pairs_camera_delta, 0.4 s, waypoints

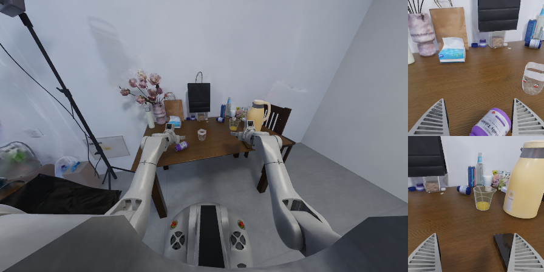R 274 -22 868, 3 -12 99, 100 1 -2, 119. L -206 6 877, 2 -6 100, 100 4 -1, 105. Base. Camera 575, 0 -86 -50

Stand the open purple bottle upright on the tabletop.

R: position x=+0 y=+0 z=+0 rotation rx=-0.1 ry=+0.0 rz=+0.0 grip=+1 | L: position x=+5 y=+31 z=+0 rotation rx=-7.6 ry=+15.1 rz=+16.8 grip=-9 | base forward=+0 left=+0 turn_left=+0.0
